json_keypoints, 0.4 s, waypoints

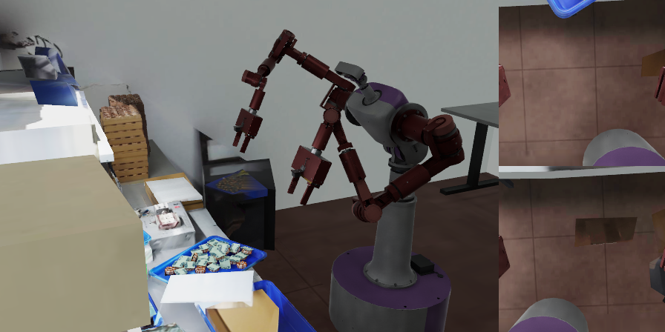R 690 -244 232, 38 1 -92, 1 -100 -1, 92. L 658 290 211, 39 0 -92, 1 -100 1, 92. Base. Head 0 55. Camera 1329 1660 873, -32 -88 -34, -94 34 0
{"right": {"points": [644.2, -245.7, 343.0, 689.8, -188.2, 232.7, 690.6, -300.2, 231.6]}, "left": {"points": [611.4, 290.2, 321.6, 658.3, 234.0, 211.2, 657.4, 346.0, 210.6]}, "base": [0.0, 0.0, 0.000], "head": [0.000, 0.957]}

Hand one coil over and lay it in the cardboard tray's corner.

{"right": {"points": [644.1, -245.7, 342.9, 689.6, -188.1, 232.8, 690.6, -300.1, 231.5]}, "left": {"points": [611.3, 290.3, 321.6, 658.3, 234.0, 211.3, 657.4, 346.0, 210.6]}, "base": [19.1, -0.1, 0.000]}
